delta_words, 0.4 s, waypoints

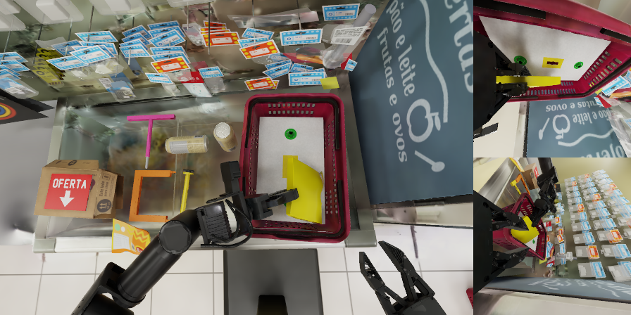R 235 619 -77, -46 13 88, 89 6 45, 47. L 70 703 64, 76 58 30, 62 -79 -4, 15. Camera 882, -13 96 24, 99 13 0

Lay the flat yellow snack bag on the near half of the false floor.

R right 0 open 1 L left 2 down 17 near 1 tipleft 9 open 48
